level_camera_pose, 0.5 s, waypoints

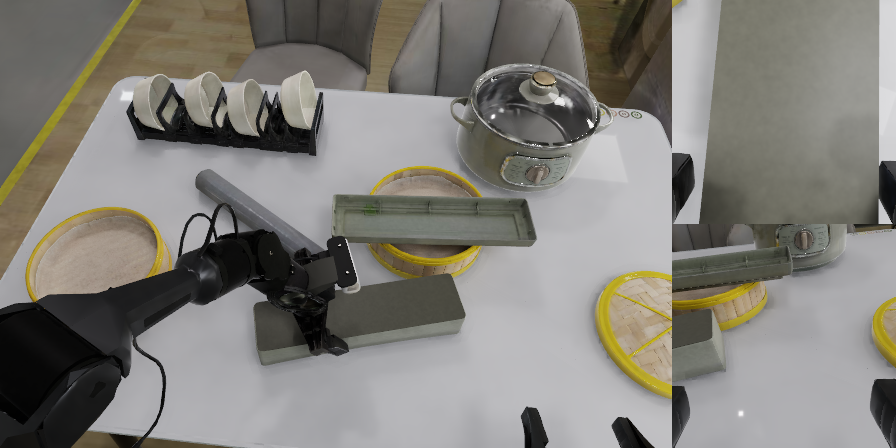R 280 593 142, 1 29 96, 99 10 -4, 89. L -6 678 323, 46 89 7, 19 -2 -98, 90. Camera 734, 0 81 59, 100 0 0
R570648285501529596599510496089 L499669331546589507519498402090

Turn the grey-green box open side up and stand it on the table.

R570645286501526596599510496089 L500673331545589507517499401090
